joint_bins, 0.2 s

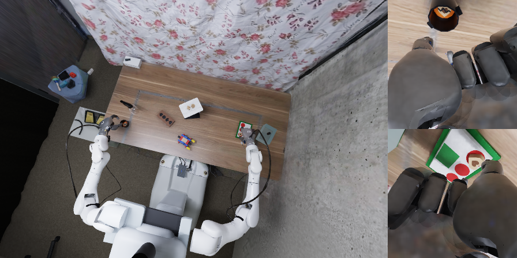R joints -44 -51 -14 -86 -46 11 31, 606 -383 54, 5 -1 -100, -100 5 -5, 38, tips -29 -146 235, -26 -192 234, 0 -139 141, 17 -145 132, 34 -150 121. L joints 86 45 -25 -119 27 36 -27, 464 524 114, 26 -23 -94, 59 81 -3, 36, tips -43 146 235, -42 191 234, -8 139 139, 10 147 132, 30 150 125. Camera 310 -83 1305, 19 5 -98, 25 -97 0

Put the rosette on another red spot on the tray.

128 125 133 120 132 126 136 109 128 128 128 128 128 128 128 128 128 128 128 128 128 128 128 128 128 128 128 128 128 128 102 128 128 128 128 128 128 128 128 128 128 128 128 128 128 128
